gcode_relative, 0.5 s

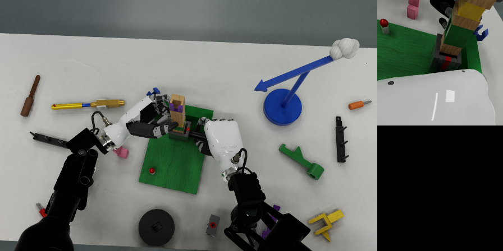R 460 6 24, 23 75 -62, 96 -7 27, 18, tips -42 133 182, -43 172 195, -48 131 147, -67 136 137, -87 143 129. L 466 49 137, -13 -90 42, 98 -18 -8, 26, tips 18 111 196, 16 172 199, 28 130 154, 49 134 148, 71 139 144. Camera 195 9 956, 30 2 -96, 6 -100 0

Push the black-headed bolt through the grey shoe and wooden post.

T1 G91 G1 X0.0 Y0.0 Z0.0 A-0.1 B0.1 C0.1 S0.0
T2 G91 G1 X-0.2 Y-5.6 Z0.1 A0.1 B0.3 C0.1 S0.0
